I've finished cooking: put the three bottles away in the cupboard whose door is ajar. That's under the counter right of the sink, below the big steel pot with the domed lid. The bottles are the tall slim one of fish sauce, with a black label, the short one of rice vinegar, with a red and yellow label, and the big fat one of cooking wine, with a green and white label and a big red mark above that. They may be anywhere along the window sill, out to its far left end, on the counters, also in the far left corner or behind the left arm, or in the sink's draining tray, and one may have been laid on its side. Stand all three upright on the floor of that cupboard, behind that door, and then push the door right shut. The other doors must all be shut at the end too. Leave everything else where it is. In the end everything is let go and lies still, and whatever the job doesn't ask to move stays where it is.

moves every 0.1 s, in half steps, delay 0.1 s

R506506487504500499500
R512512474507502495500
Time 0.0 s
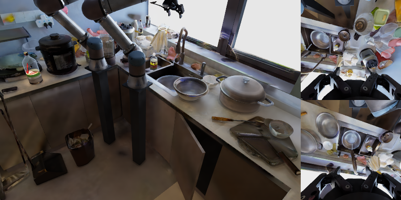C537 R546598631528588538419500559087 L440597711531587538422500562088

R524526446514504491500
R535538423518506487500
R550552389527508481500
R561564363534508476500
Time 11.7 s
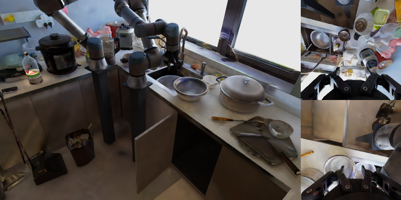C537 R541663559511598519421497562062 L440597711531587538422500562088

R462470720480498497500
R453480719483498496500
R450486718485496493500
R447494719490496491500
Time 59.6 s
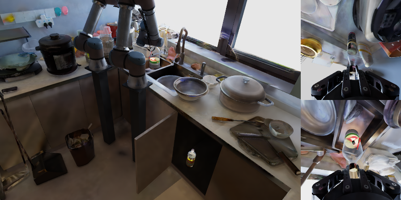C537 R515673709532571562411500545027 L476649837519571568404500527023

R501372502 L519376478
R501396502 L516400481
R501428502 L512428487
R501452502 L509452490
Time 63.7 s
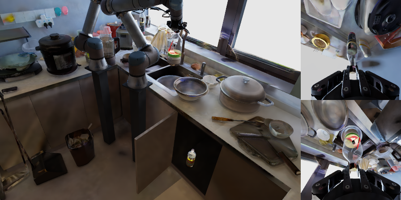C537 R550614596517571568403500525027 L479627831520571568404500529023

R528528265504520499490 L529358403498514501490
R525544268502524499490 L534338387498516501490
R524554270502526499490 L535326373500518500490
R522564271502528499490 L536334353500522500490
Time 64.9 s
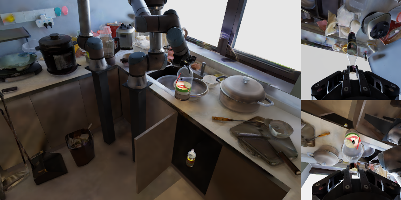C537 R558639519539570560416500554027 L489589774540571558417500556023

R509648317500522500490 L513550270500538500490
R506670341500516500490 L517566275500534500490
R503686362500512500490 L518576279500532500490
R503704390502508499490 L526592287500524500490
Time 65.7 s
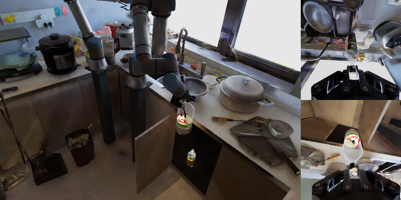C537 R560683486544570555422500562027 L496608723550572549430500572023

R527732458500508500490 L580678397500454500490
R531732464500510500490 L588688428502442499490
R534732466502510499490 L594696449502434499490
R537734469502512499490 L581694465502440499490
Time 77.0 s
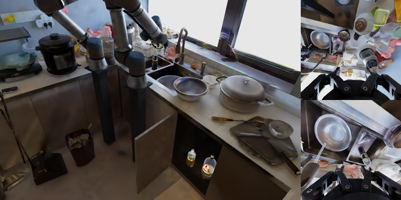C537 R524671676524582551412496548062 L440597711531587539422500562088

R399472645529494476500
R421480614523496481500
R439484587518498485500
R459490556512498491500
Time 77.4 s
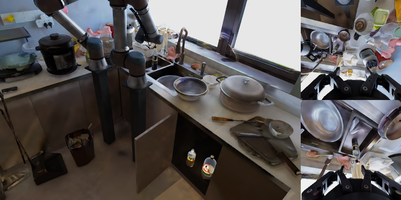C537 R513667693530574561411499545062 L440597711531587539422500562088

R475494535509500495500
R486496518
R493498509
R497498503
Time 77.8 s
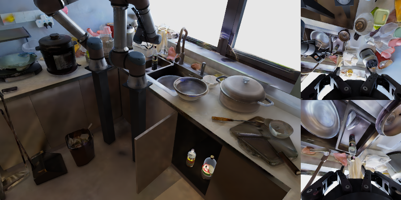C537 R510667697532571563411500545062 L440597711531587539422500562088

hold
hold
hold
hold
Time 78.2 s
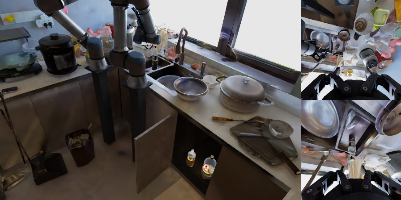C537 R510667697532570563411500545062 L440597711531587539422500562088

R504512505
R505524509
R509546518
R513564527
R518578536
R521586543
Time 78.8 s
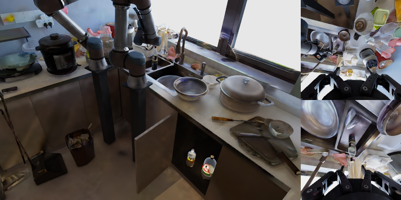C537 R511674700532570563411500545062 L440597711531587539422500562088

R522582545
R522574545
R519560540
R517548534
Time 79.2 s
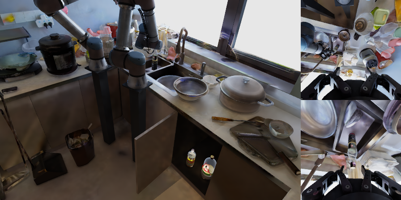C537 R513682705532570563411500545062 L440597711531587539422500562088

R512532525500498500460
R508520516500498500460
R505510509500498500460
R504506505
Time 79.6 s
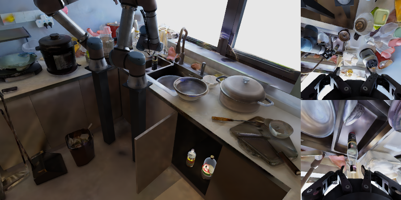C537 R515685708532570563411500545046 L440597711531587539422500562088

R503502501500500500466
R501502502500500500482
R500502500498500501488
R500502500498500501489
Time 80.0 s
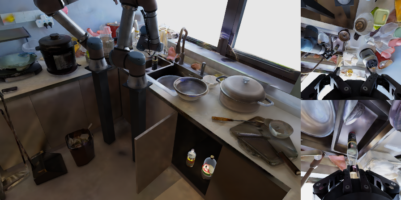C537 R515686708532570564411500545023 L440597711531587539422500562088

R499502498498500501489
hold
hold
hold
hold
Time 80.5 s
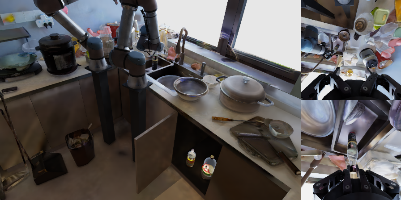C537 R515686708532571563411500545023 L440597711531587539422500562088

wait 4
R499486498
R499472498
R499440498
R500408500
R501374502
R500352500
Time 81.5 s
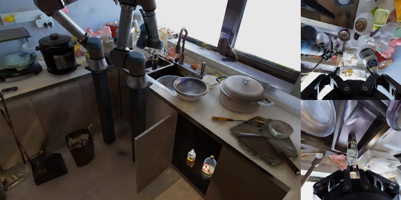C537 R515679708531571563411500545023 L440597711531587539422500562088

R500348500
R500352500
R499376498
R499400498
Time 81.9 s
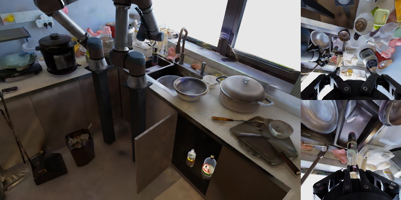C537 R515662708531571563411500545023 L440597711531587539422500562088

R499432498
R500456500
R500474500
R500484500
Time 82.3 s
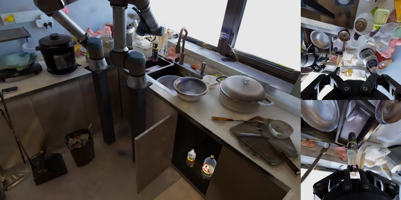C537 R515655708531571563411500545023 L440597711531587539422500562088

R500488500
R500490500
R501492502
R501496502
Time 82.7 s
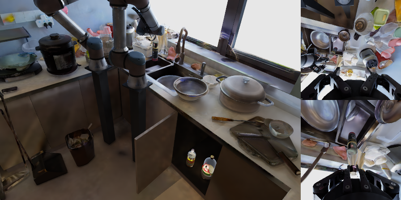C537 R515653708531571563411500545023 L440597711531587539422500562088

hold
hold
hold
hold
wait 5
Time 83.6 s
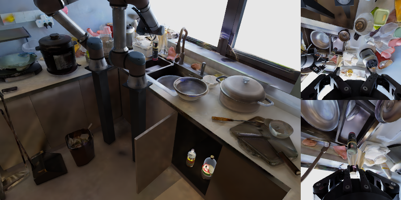C537 R515653708532571563411500545023 L440597711531587539422500562088

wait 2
R505494485
R511490472
R525482441500498500490
R536474414
R551462380500494500490
R561454352500494500490
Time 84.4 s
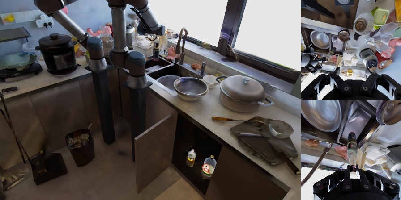C537 R518651701531571563410500544023 L440597711531587539422500562088

R572448329500492500490
R576444313500492500490
R577444304500492500490
R576444300500494500490
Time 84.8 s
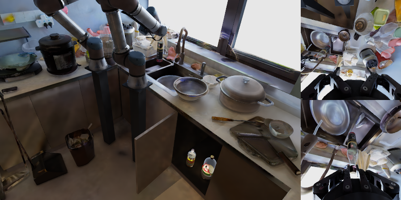C537 R529643677529571564409500541023 L440597711531587539422500562088

R572448295
R569452294
R566458291
R561464290502504499490
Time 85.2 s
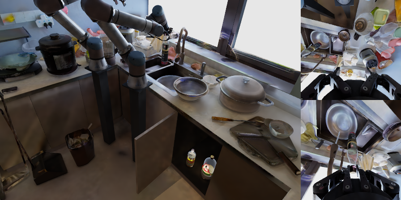C537 R537638655528572564408500540023 L440597711531587539422500562088

R558468287502506499490
R555466286502510499490
R554470282502512499490
R553472274504514499490
